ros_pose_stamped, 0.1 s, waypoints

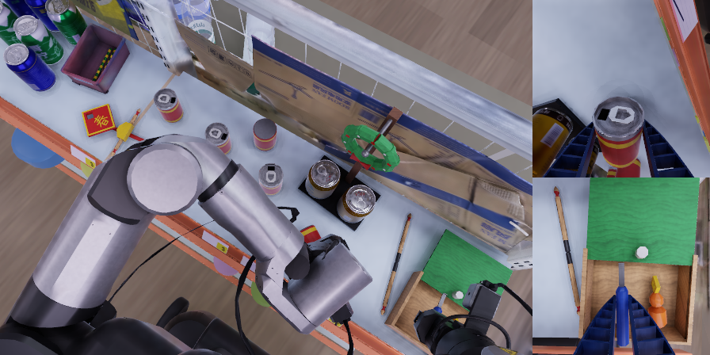R 331 -294 63, 35 1 -94, 2 -100 0, 15. L 328 -34 34, 29 8 -95, -83 52 -21, 52. Camera 201 4 843, 25 15 -96, 52 -85 0
right_pose: {position: {x: 0.3315, y: -0.2942, z: 0.0629}, orientation: {x: -0.984, y: -0.011, z: -0.176, w: 0.004}}
right_gripper: {position: 0.0147}
left_pose: {position: {x: 0.3279, y: -0.0343, z: 0.0340}, orientation: {x: -0.491, y: 0.858, z: -0.036, w: 0.148}}
left_gripper: {position: 0.0517}

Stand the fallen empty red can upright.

right_pose: {position: {x: 0.3308, y: -0.2940, z: 0.0631}, orientation: {x: -0.985, y: -0.010, z: -0.174, w: 0.004}}
right_gripper: {position: 0.0000}
left_pose: {position: {x: 0.3282, y: -0.0348, z: 0.0421}, orientation: {x: -0.491, y: 0.858, z: -0.036, w: 0.145}}
left_gripper: {position: 0.0441}
